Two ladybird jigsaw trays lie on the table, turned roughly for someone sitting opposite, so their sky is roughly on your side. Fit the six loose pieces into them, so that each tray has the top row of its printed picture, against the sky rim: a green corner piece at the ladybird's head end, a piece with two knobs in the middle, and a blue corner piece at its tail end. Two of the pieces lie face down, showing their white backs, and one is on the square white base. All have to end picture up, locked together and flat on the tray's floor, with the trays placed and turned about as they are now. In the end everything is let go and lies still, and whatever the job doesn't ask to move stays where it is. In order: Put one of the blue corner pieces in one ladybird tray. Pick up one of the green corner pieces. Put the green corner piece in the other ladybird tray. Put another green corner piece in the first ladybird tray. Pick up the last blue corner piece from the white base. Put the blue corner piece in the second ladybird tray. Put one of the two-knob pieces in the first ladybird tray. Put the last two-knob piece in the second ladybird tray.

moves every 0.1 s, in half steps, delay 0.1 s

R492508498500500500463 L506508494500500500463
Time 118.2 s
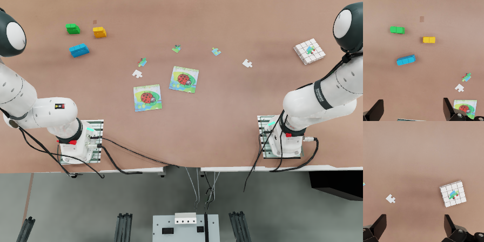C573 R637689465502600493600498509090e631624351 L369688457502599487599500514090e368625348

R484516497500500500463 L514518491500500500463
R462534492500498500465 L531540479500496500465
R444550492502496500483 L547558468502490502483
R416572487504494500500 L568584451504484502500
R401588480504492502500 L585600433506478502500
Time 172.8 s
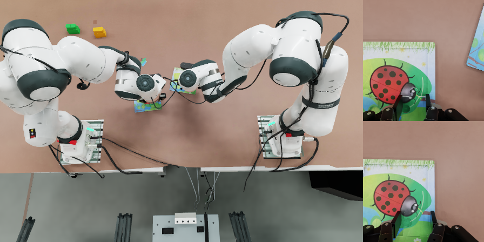C573 R513789390507593537598500482050e582638344 L463789369498598520599499515039e404630333

R541446522494490496500 L502500496
R579436537490482494500 L502502494
R610432551488476492500 L502502494
R642438564484468489500 L504502492
R659446569480462491500 L504502492
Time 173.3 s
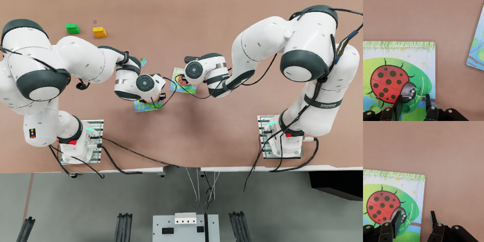C573 R522782396507593535599496490050e590633345 L463789368498598520599499515039e404630332

R667458571476454493500 L504502492
R671468571476450493500 L504502494
R669478571476448495500 L504502494
R663486571476446495500 L506502494
R659496573478444497500 L506504492
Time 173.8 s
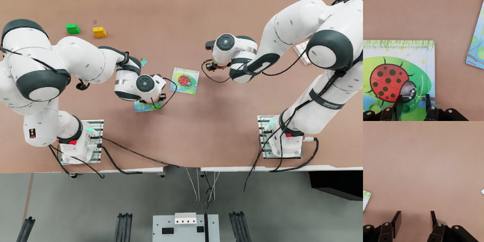C573 R554777410507597523597489520050e608626348 L463789368498598520599499514039e404630332

R657502574478442499500 L506504492
R649514574480442501500 L506504494
R643522574480440501500 L504504496
R619532565482442503500 L504504498
R600540558484444503500 L504504498
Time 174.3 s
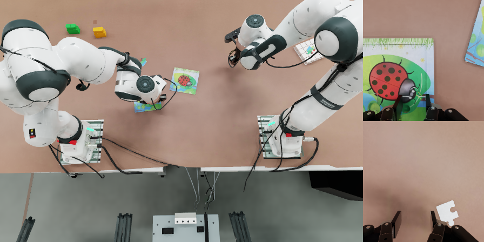C573 R581779422503599510585492552050e616625352 L464789367498598520599499513039e404630332

R568548543486452501500 L504504498
R537550536488458500500 L504504500
R509544530490468500500 L502504500
R495538528492474502500 L502504502
R493530526494484502500 L502504504
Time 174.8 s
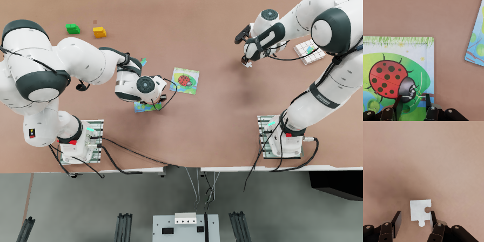C573 R593784426501600502569498573050e617627358 L464789366498598520599499515039e404630332

R495524524496490502500 L502504504
R497518524 L502504504
R497514524 L502504504
R495512524 L502504504
R495510524 L500504504
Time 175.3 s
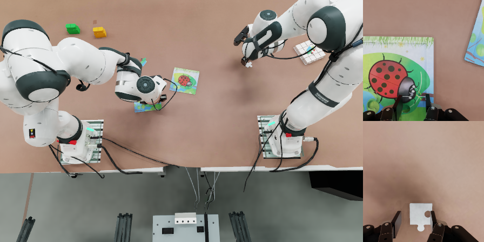C573 R593787426501600500565499576050e616628361 L464789366498598520599499515039e404630332

R495510524
R495510522
R497510520
R499510514
R500506506
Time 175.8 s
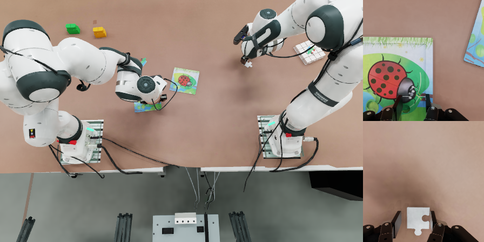C573 R593787429500600500564500577050e615629362 L464789367498598520599499515039e404630332

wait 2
R500494496
R500494496
R500494496
R500494496
R500494496
R500494496
R500494496
R500494496
R500494496
R500494496
R500494496
R500496496
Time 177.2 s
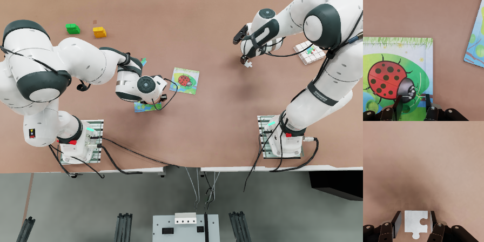C573 R593788429500600500564500577050e615630364 L464789367498598520599499515039e404630332

R500496496
R502498496
R502500496
R502502496
hold
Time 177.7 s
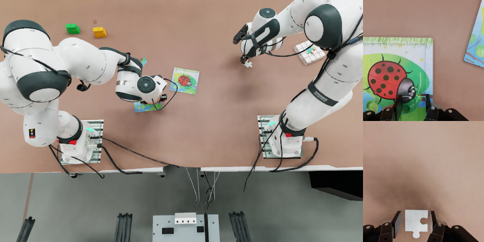C573 R593788429500600500564500577050e615630363 L464789367498598520599499515039e404631332

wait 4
R500502502 L498500500
R500504502
R500508502 L498498500
R500510504 L498496500
R500512504 L498494500500502502490
R500514504 L498494498
R500516506 L500492498
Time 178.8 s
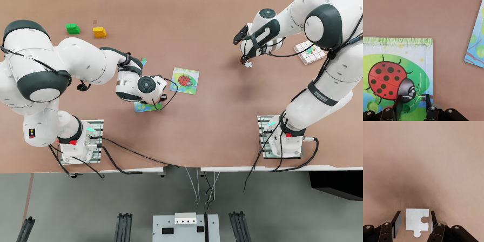C573 R593788429500600499564501576050e615630363 L464789367498598521599499515039e405631332

R500516506 L500490498
R500518506 L500490500
R500520506 L498492502
R500520506 L496492504
R498522508 L496492506
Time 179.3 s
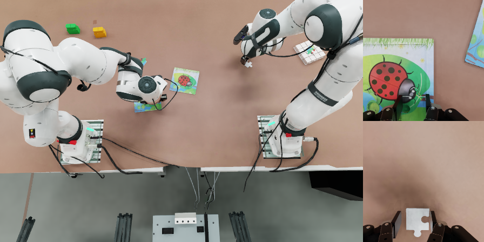C573 R593788428500600499565501576050e615630363 L464789367497598521599500515039e405631332

R498522508 L496492508
R498524508 L494490510
R498524508 L494490512
R498526508 L496488512
R498526508 L494488512
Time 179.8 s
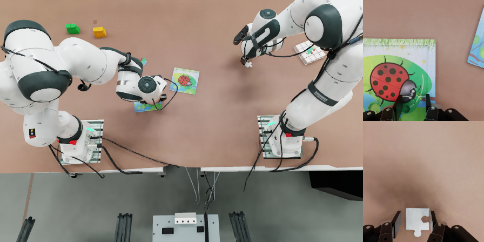C573 R593788428500600499565501576050e615630363 L463790367496598521599501515039e405631332

R498526508 L494488512
R498526508 L491488514
R498526506 L491490514
R498524506 L494490512
R498520506 L496490508
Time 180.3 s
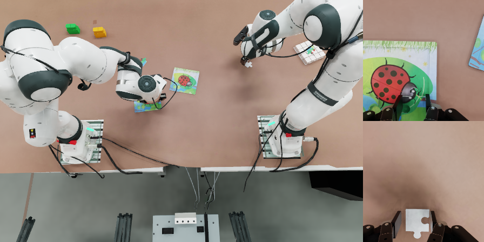C573 R593790428500600500564500577050e614631364 L463790368496598521599501516039e405631332

R498510508 L498492504500506498490
R498502510 L498492504500506498490
R500498510 L500494502500506498490
R500498506 L502494500500506498490
L502494500500506498490
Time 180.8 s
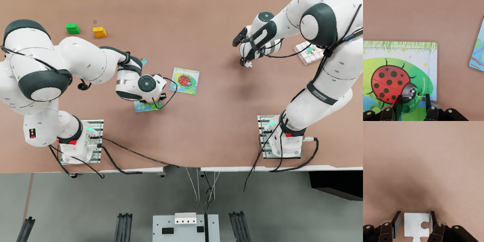C573 R593792429500600500564500577050e613632366 L463790369496598521599501516039e405631332

L502494500500506498490
L502494500500506498490
R502498496 L502494500500506498490
R502498496 L502494500500506498490
R500498496 L500494500
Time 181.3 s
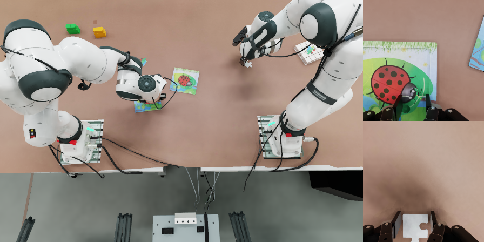C573 R593792429500600500564500577050e613632367 L463790369496598521599501516039e405631332

R500498496 L500494500
L500494500
L500494500
L498494500
L496496500
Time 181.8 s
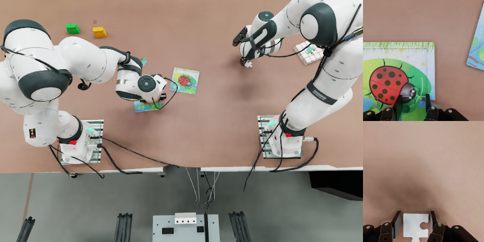C573 R593792429500600500564500577050e613632367 L463790369497598521599500514039e405631333

L496496498
L496496498
L498494498
L500494498
L500494498
L500494498
